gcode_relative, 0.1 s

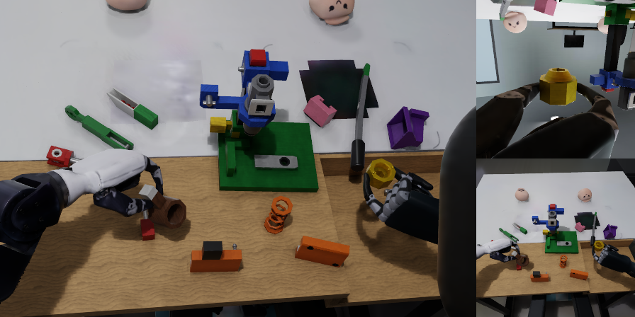R 421 -164 139, 96 26 -10, -26 97 -1, 39, tips -3 91 169, -5 148 186, -16 93 120, -33 96 122, -55 97 120. L 402 189 109, -24 -55 -80, 83 -55 13, 16, tips 0 114 157, 0 155 167, 8 104 106, 27 105 107, 46 109 110. Camera 3 195 849, 53 -16 -83, -9 -99 13

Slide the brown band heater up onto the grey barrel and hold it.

T1 G91 G1 X0.0 Y0.0 Z0.0 A0.0 B0.0 C0.0 S0.0
T2 G91 G1 X5.4 Y-8.4 Z-0.6 A-3.8 B1.8 C0.5 S0.0
